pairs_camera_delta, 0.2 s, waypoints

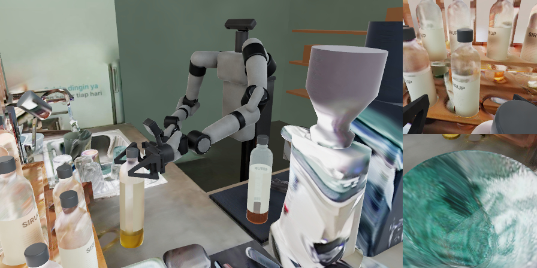R -188 121 1260, -18 71 -68, -98 -7 19, 70. L -201 85 806, -80 24 -55, -60 -27 75, 88. Camera 618, 0 -94 -34

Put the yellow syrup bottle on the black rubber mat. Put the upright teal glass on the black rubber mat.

R: position x=+0 y=+0 z=+0 grip=-40 | L: position x=+3 y=+26 z=+16 rotation rx=+2.5 ry=+1.4 rz=-2.8 grip=+1
